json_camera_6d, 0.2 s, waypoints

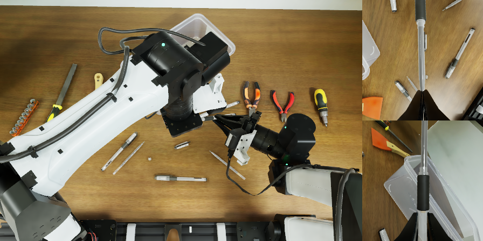R 95 -3 650, -86 -41 30, 24 -85 -47, 10. L -4 2 578, 4 32 95, 37 88 -31, 1. Camera 747, 1 -36 -93
{"right": {"position": [0.095, -0.003, 0.650], "rotation": [-0.445, 0.333, -0.832, 0.243, -0.849, -0.470], "gripper": 0.010}, "left": {"position": [-0.004, 0.002, 0.578], "rotation": [0.929, -0.360, 0.085, 0.368, 0.876, -0.312], "gripper": 0.001}}

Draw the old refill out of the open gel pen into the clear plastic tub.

{"right": {"position": [0.097, -0.004, 0.651], "rotation": [-0.451, 0.329, -0.830, 0.245, -0.848, -0.470], "gripper": 0.000}, "left": {"position": [-0.040, 0.006, 0.552], "rotation": [0.931, -0.356, 0.080, 0.363, 0.877, -0.315], "gripper": 0.000}}
